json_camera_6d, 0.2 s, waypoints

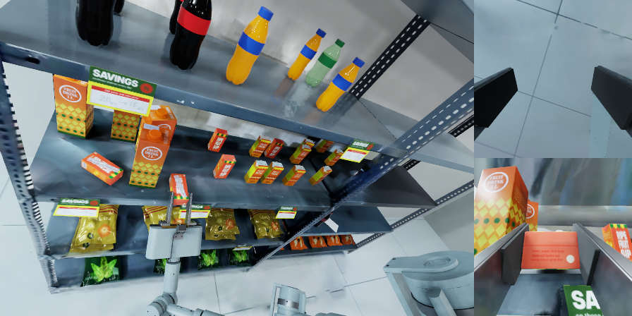R -172 118 692, 10 -99 8, 87 12 47, 46. L -742 709 306, -56 46 69, 73 -12 68, 88. Base. Head -42 52. Camera 614, 43 -65 -62
{"right": {"position": [-0.172, 0.118, 0.692], "rotation": [0.480, -0.027, -0.877, 0.872, 0.125, 0.474], "gripper": 0.046}, "left": {"position": [-0.742, 0.709, 0.306], "rotation": [-0.391, -0.881, 0.267, 0.728, -0.119, 0.675], "gripper": 0.088}, "base": [0.000, 0.000, 0.000], "head": [-0.739, 0.907]}

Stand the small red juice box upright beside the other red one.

{"right": {"position": [-0.163, 0.101, 0.689], "rotation": [0.490, -0.151, -0.858, 0.871, 0.116, 0.477], "gripper": 0.041}, "left": {"position": [-0.742, 0.709, 0.306], "rotation": [-0.390, -0.881, 0.267, 0.728, -0.118, 0.675], "gripper": 0.087}, "base": [0.000, 0.000, 0.000], "head": [-0.738, 0.907]}
